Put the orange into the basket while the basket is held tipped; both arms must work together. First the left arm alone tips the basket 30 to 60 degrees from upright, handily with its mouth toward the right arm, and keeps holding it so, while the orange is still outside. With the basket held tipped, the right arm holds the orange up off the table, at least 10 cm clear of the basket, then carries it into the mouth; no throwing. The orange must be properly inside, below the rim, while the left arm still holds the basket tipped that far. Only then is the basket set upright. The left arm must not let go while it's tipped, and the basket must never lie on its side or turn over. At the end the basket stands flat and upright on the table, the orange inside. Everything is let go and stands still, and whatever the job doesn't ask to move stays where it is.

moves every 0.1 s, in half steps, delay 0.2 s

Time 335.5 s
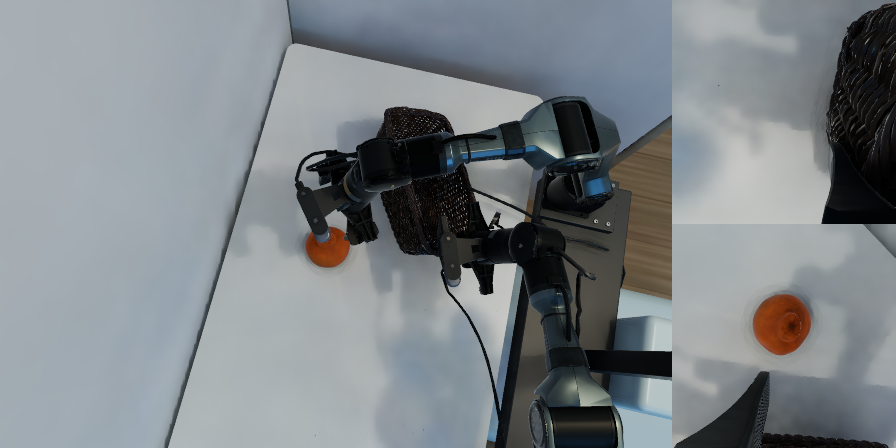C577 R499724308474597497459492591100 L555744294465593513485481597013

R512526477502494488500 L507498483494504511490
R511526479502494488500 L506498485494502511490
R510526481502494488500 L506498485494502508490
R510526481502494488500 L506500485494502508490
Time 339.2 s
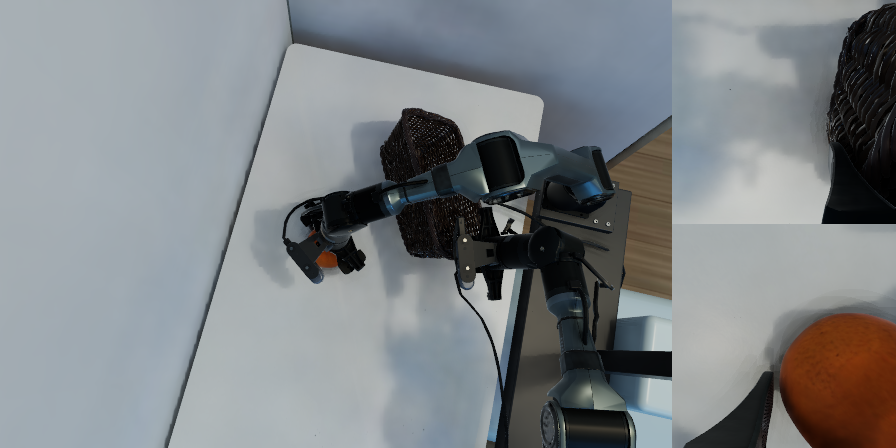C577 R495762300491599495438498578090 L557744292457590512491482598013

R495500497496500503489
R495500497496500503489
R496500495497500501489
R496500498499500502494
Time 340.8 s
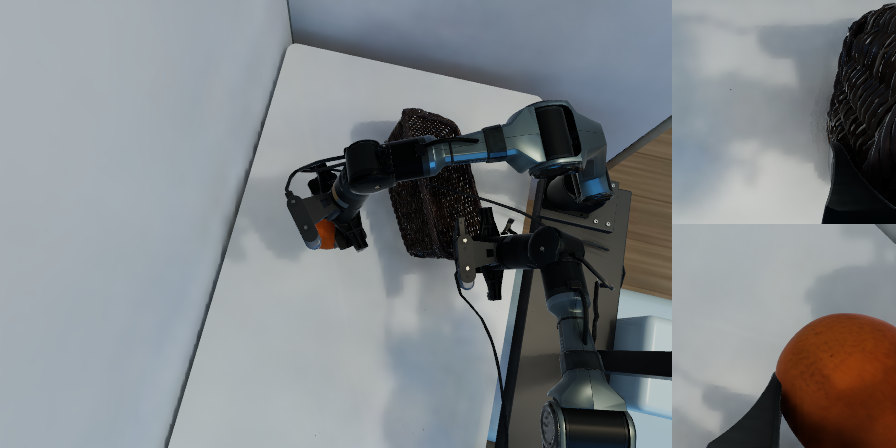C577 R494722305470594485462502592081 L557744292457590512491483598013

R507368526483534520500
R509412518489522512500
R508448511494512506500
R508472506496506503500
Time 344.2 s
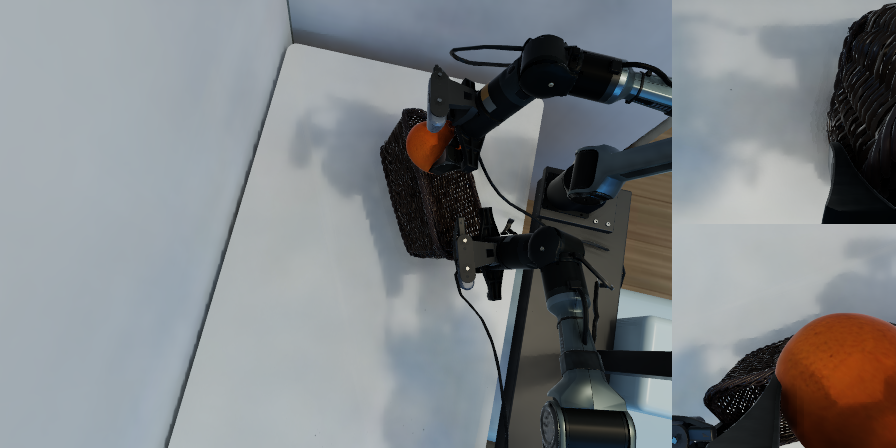C577 R542701331453586484512525596081 L557744292457590512491483598013

R537552520491508504500
R544564523488510505500
R530548516492506502500
R517554511494508503500
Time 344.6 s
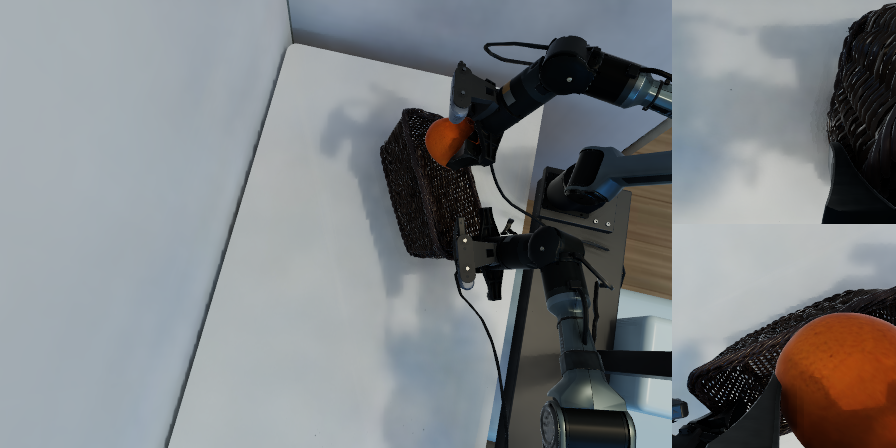C577 R550709334450585482518530594081 L557744292457590512491483598013

R511566513493510505500
R513584514491512504500
R509562509494508503500
R495562504494506503500
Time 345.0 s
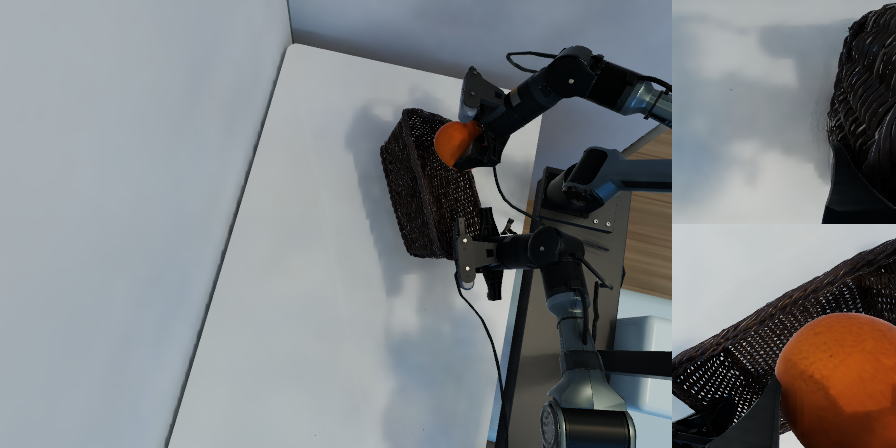C577 R553718336448583481523535591081 L557744292457590512491483598013

R484572501495506502500
R479588500493508501500
R487566500494506499500
R482562495
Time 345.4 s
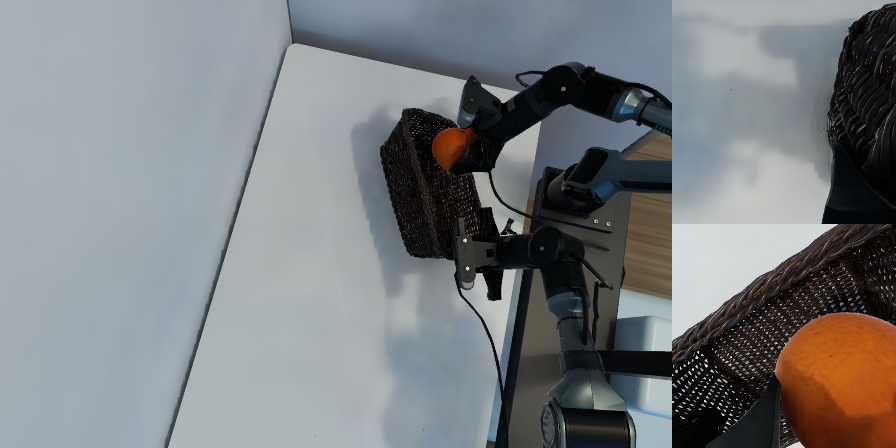C577 R552728337445581481526539588081 L557744292457590512491483598013

R476560490
R476566490498500499500
R484554492
R486546493
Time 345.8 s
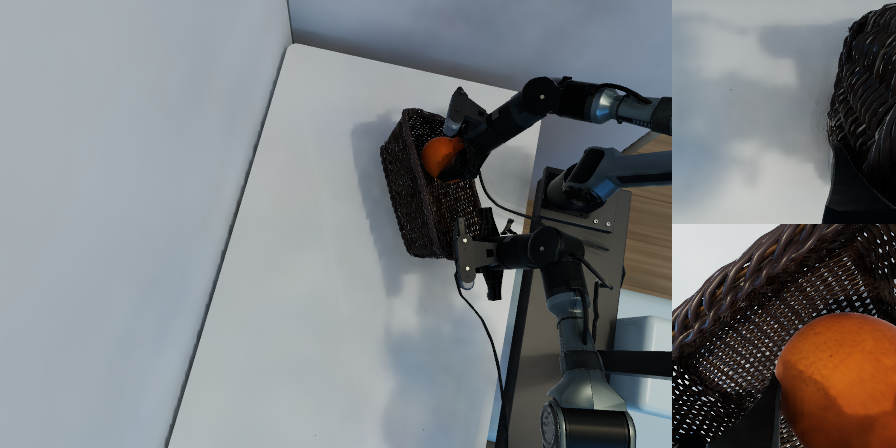C577 R548737336444581480528540587081 L557744292457590512491483598013

R489540492
R491538491
R494536490
R497532489
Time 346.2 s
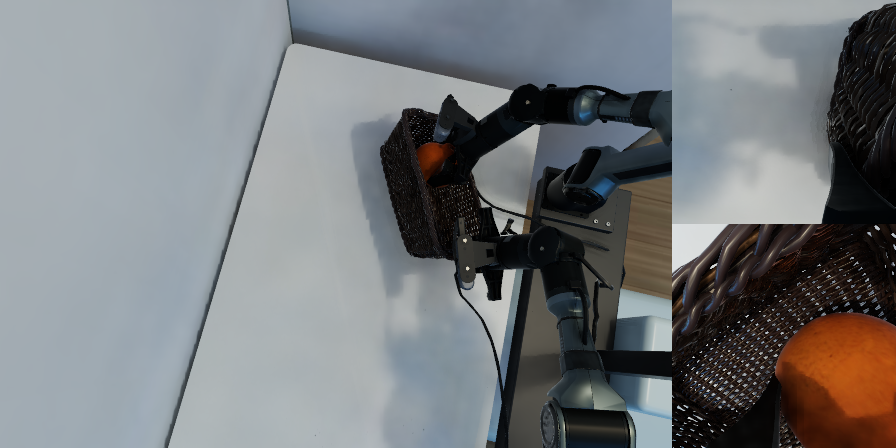C577 R545741336443580481528541587081 L557744292457590512491483598013

R498530490498498495500
R498530490498498495500
R498532490498498495500
R501528489498498495500
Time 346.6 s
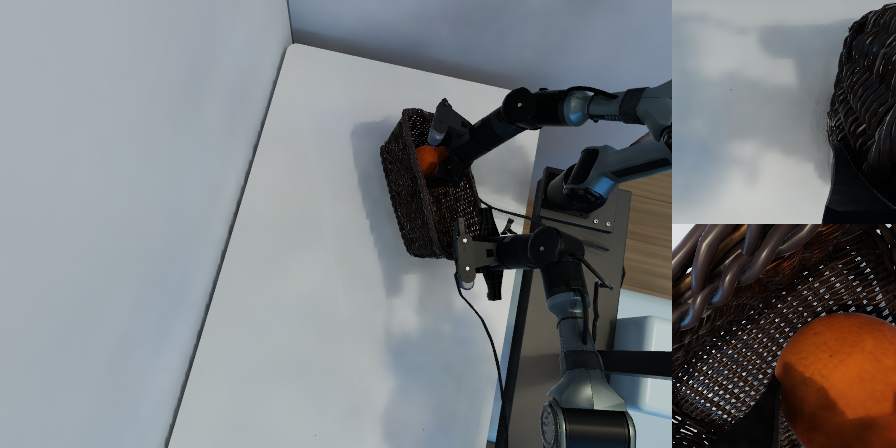C577 R543744335443580481528541587081 L557744292457590512491483598013

R505524491498498495519
R509520491499498493519
R510518489499496493511
R510518489498496495500
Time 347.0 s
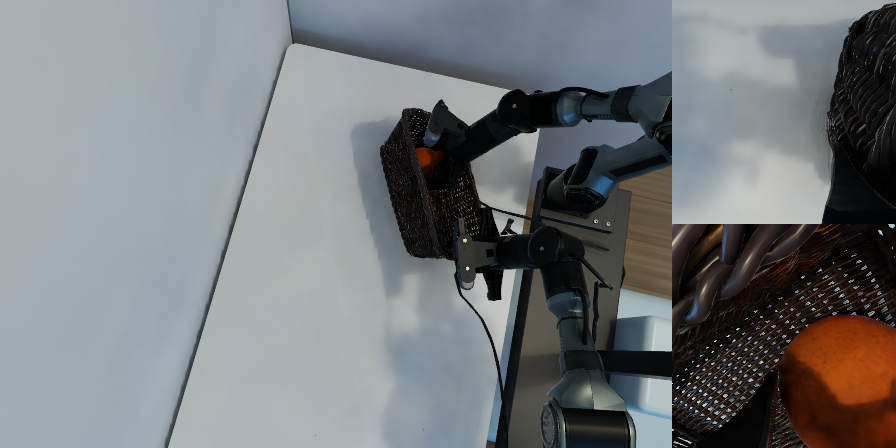C577 R542745335443580482529540587098 L557744292457590512491483598013

R511518492498496495500
R510516494500496496500
R507512495
R505508496
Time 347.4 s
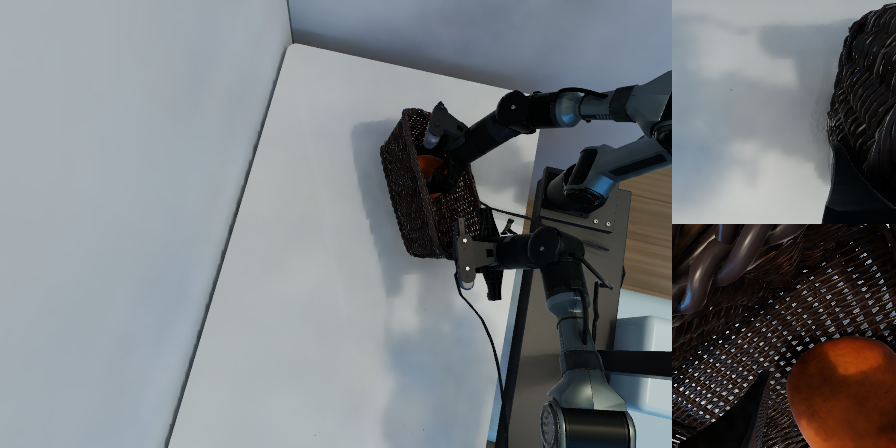C577 R543747335444581481528540587099 L557744292457590512491483598013

R501504498
hold
hold
hold
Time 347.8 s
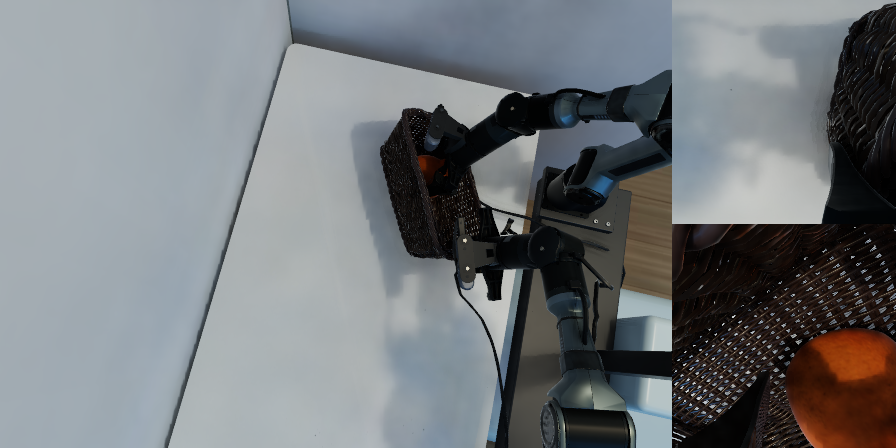C577 R544748334445581481528540587099 L557744292457590512491483598013

hold
R517474507
R535450512
R532456508
R535450507
R537436511
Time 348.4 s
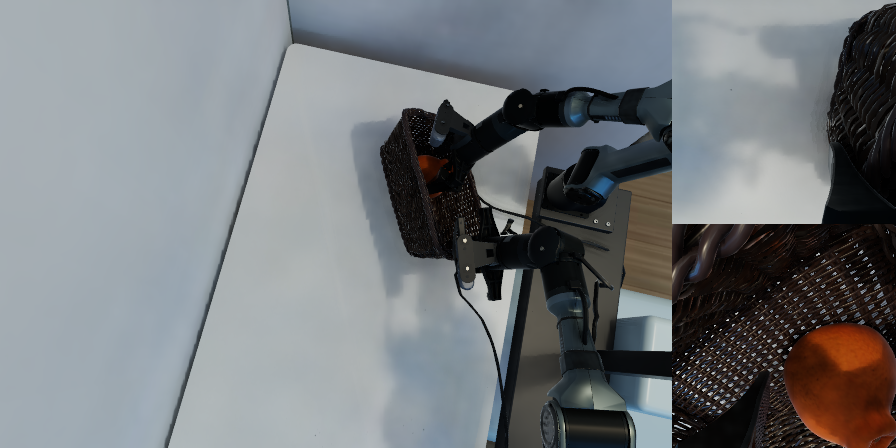C577 R547743335445581481529540587099 L557744292457590512491483598013

R542422515
R536442510
R538444504 L494498503501498494490
R546438504 L487496507502494488490
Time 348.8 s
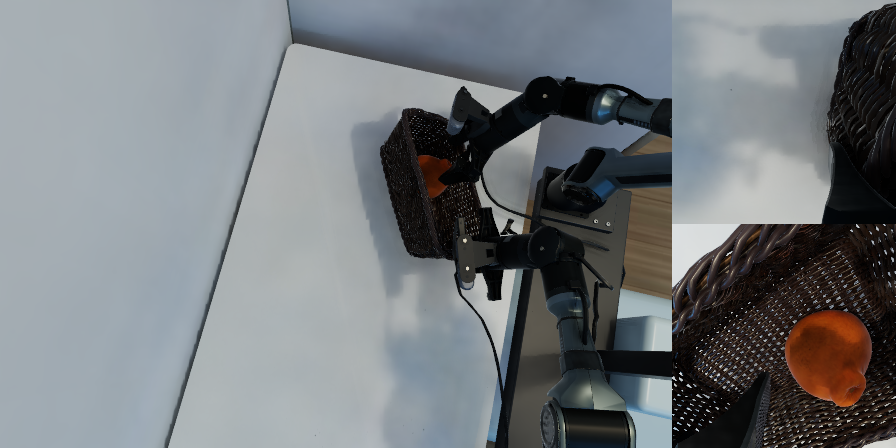C577 R553733337444581480528541587099 L557744292457590512491483598013

R551430502 L484494509504492484490
R551436498 L472490515509488475490
R551444493 L461486518512482468490
R535464494 L455490521516478461490
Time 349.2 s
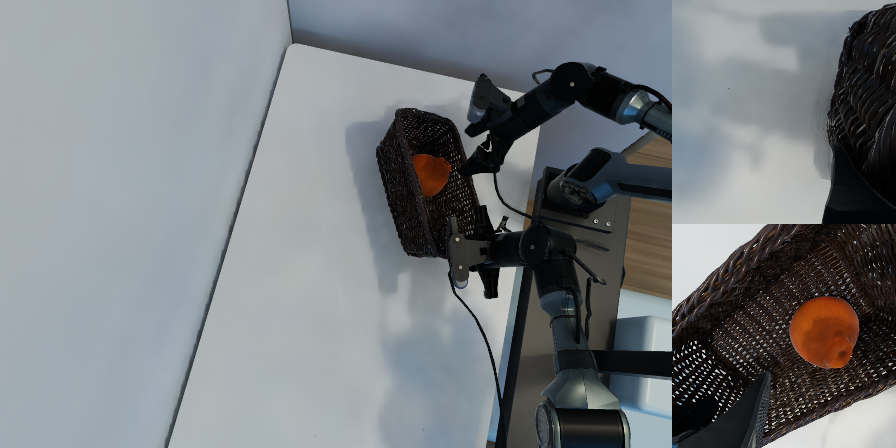C577 R559724338444580480528541587099 L555744293464593511487483598013

R521482495 L454494523519476460490
R509492500 L456496524523476460490
R507494504 L456498527525476461490
R505494503 L459502530527476462490
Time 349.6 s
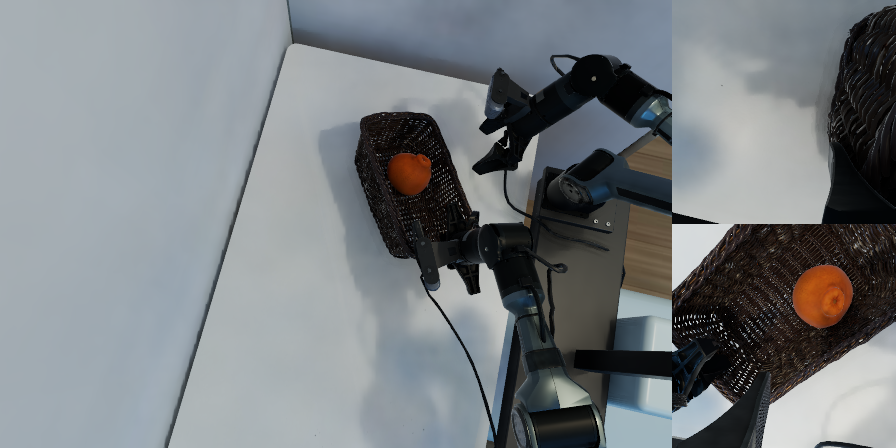C577 R563720337444580479527541587099 L548744294484598513471483594013

R505494503 L458502532529476463490
R504494502 L461506531529478466490
R504496502 L464510533530478468490
L470510532529480475490
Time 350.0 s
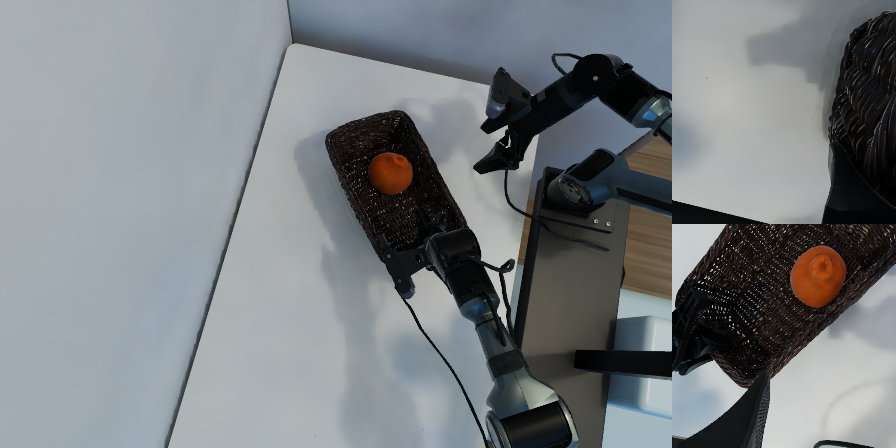C577 R563719337444581480527541587099 L542747296504598522455482587013

L476510528527482478490
L480504525522484484490
L481500524519488490490
L486500518514490494540
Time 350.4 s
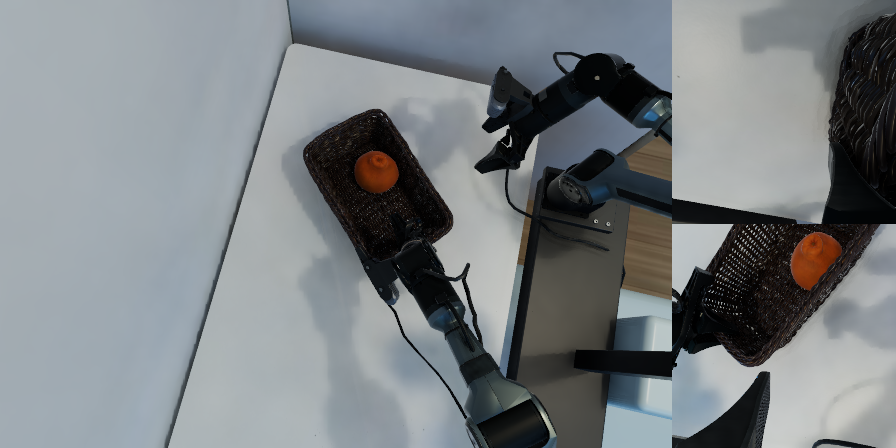C577 R564719337445581480528541587099 L539750299515593533445480581013

L488500514510492498540
L492500511507492499534
L497498510504494500514
L500498509
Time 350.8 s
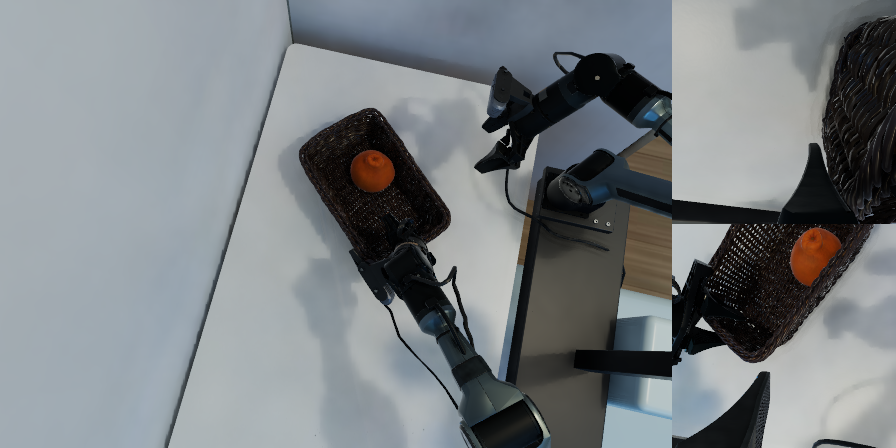C577 R564719337444581480528541587099 L537750300516592537442478579054

L501498507
L502498505
L503498504
L498470492
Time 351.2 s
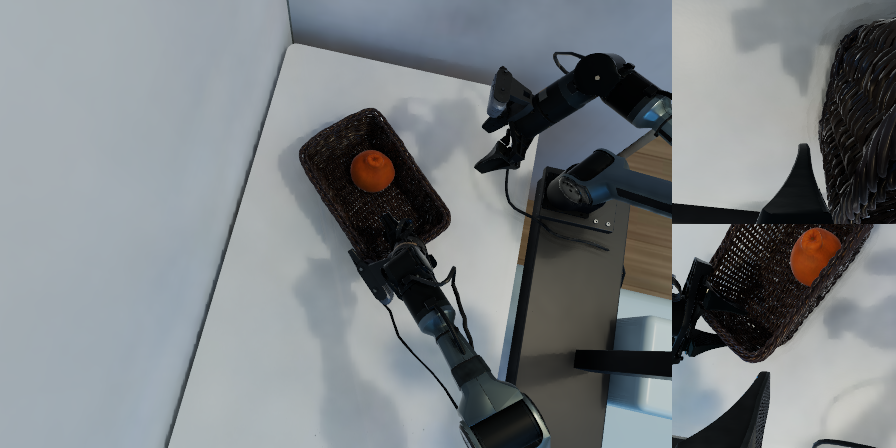C577 R564719337444581480528541587099 L537750301515591538442477578056

L493442478
L493442476
L494434465
L492436460
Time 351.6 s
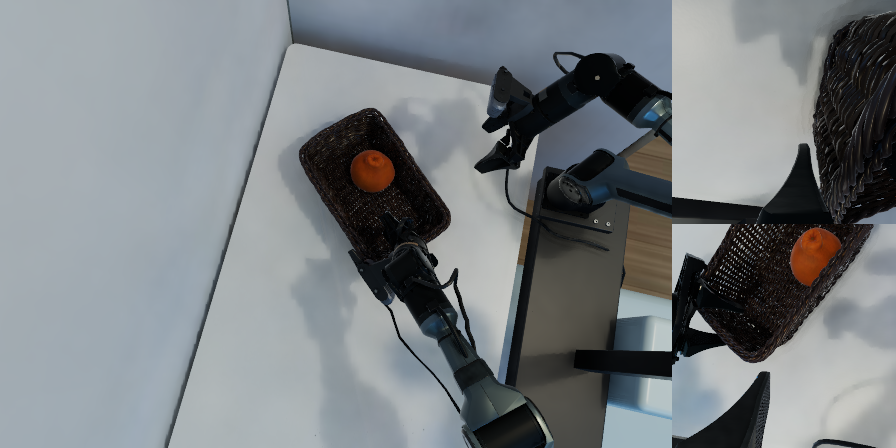C577 R564719337444581480528541587099 L536745300515590540441475577056

L495436459
L496444461
L495466470
L498474474496502500524
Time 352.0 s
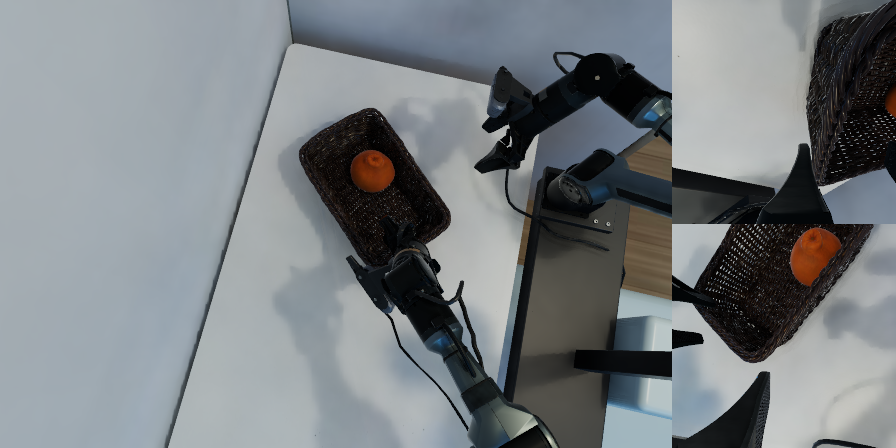C577 R564719337444581480528541587099 L535735296515590541440475576056

L501476473496502500524
L501474473497502501512
L500474475
L500478475
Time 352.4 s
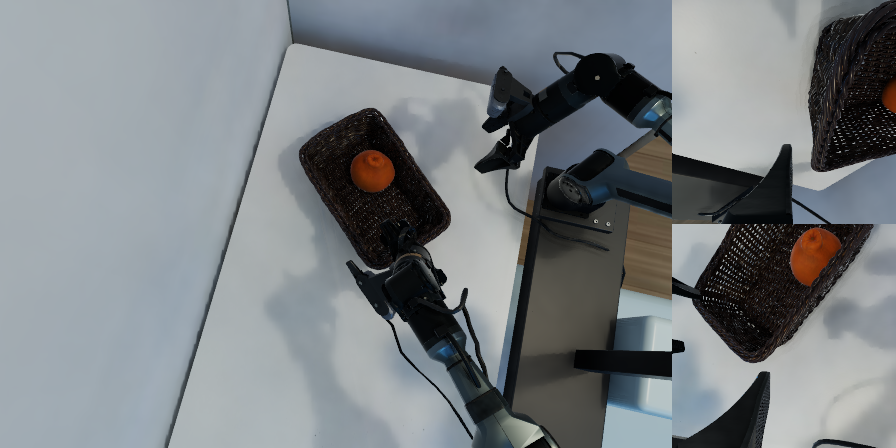C577 R564719337444581480528541587099 L536731293515590541440475576080

L501482476
L501484478
L501484478
L500486479
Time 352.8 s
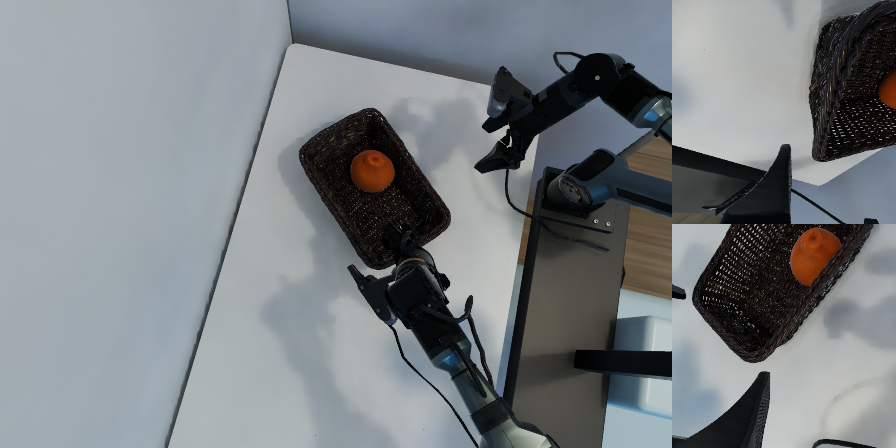C577 R564719337444581480528541587099 L536728291515590541440475576080

L498490483
L497494485
L496496486
L498496487
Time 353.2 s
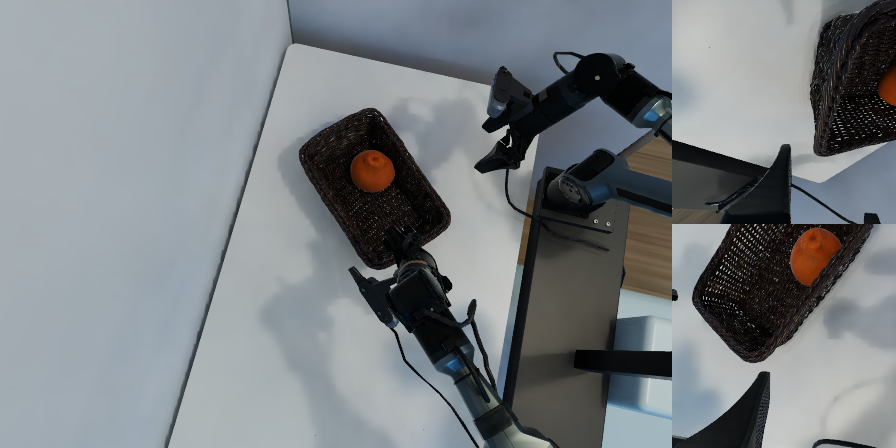C577 R564719337444581480528541587099 L536727290515590541440475576080

L498496487
L498498490
L498498495
hold
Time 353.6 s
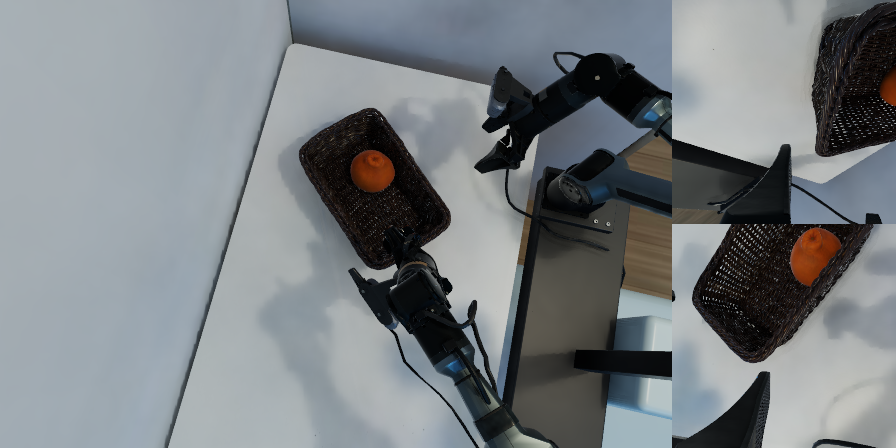C577 R564719337444581480528541587099 L536726289515590540441476577080

hold
hold
hold
hold
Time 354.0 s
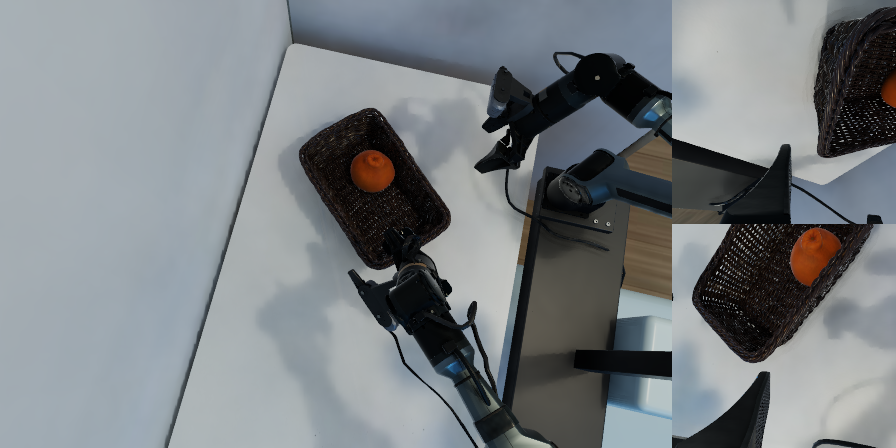C577 R564719337444581480528541587099 L536726289515591540441476577080

hold
hold
hold
hold
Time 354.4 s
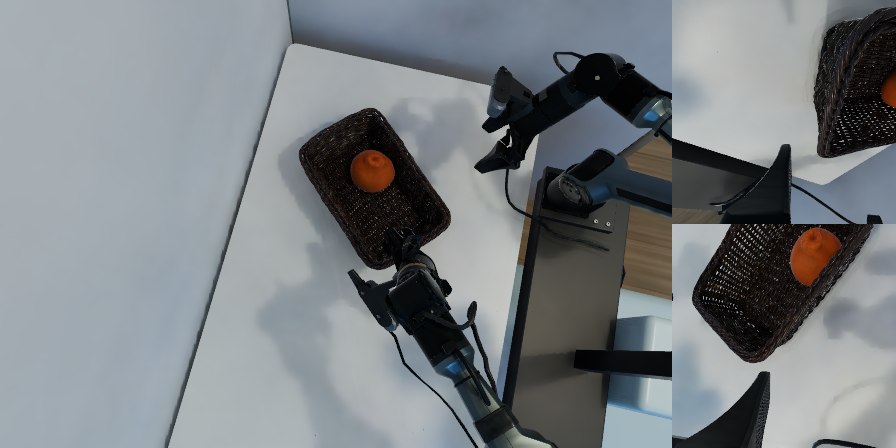C577 R564719337444581480528541587099 L536726289515591540441476577080

hold
hold
hold
hold
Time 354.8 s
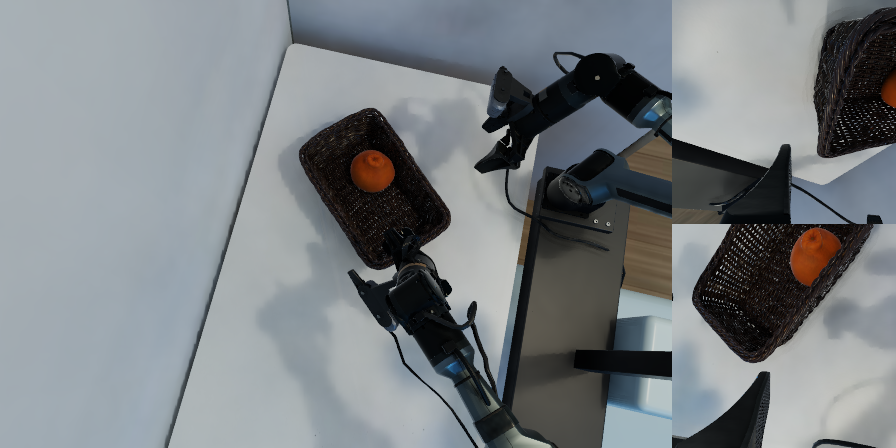C577 R564719337444581480528541587099 L536726289515591540441476577080

hold
hold
hold
hold
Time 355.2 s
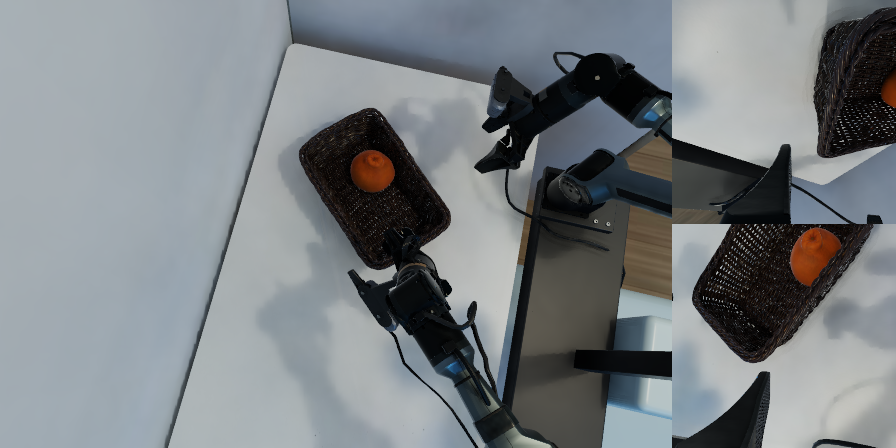C577 R564719337444581480528541587099 L536726289515591540441476577080

done
